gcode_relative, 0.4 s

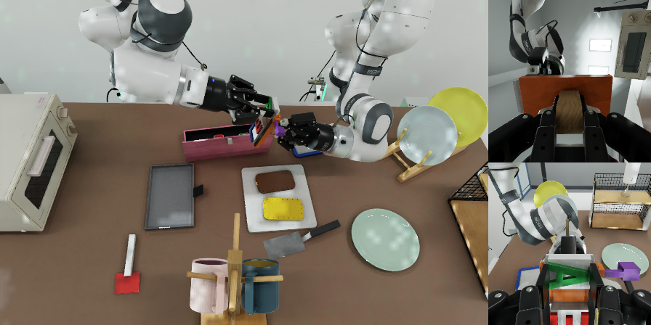R 485 50 333, -9 93 -36, 100 9 -2, 42. L 480 73 258, 9 -92 37, 3 -37 -93, 25. Camera 1059 -28 894, -59 3 -81, 2 100 3

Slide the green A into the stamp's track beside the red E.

T1 G91 G1 X0.1 Y-1.6 Z-4.0 A0.0 B0.0 C0.0 S1.7
T2 G91 G1 X0.5 Y-0.6 Z-0.2 A0.0 B0.0 C0.0 S0.2
